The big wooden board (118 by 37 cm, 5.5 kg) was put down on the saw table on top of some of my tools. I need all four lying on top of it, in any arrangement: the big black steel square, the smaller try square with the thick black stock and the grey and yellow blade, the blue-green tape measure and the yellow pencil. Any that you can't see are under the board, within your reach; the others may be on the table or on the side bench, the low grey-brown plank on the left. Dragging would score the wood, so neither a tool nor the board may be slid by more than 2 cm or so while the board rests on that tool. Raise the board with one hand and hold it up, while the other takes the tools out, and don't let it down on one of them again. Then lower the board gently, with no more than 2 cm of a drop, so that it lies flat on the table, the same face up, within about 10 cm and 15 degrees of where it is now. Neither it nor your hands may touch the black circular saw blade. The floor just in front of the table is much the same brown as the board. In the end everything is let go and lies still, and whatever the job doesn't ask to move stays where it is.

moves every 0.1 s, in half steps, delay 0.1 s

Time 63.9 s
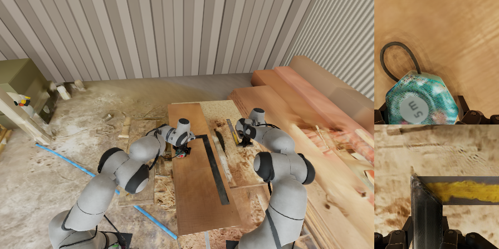C548 R617757429499600494494506600037e598645323 L493767412495600494593502463079e438651323

R500504496 L524506499501500492506
R500504500 L520508498
R498502504 L512510497
R498502504 L507510495
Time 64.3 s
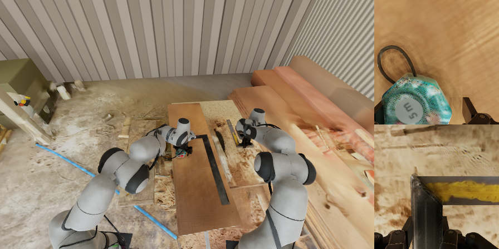C548 R616757428499600493494506600037e598644323 L495766413498600494593500464088e438652323

R499500506 L504508498
R501500506 L500504498
R501500506
R503500506 L496498500
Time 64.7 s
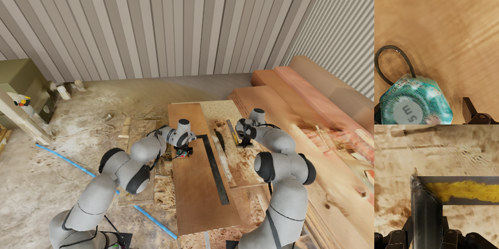C548 R616757428499600493494506600037e598644323 L496768412499600494593499463088e438652323

R503500506 L496498500
R500500504 L496498500
L496498500
L496498500
L496498500
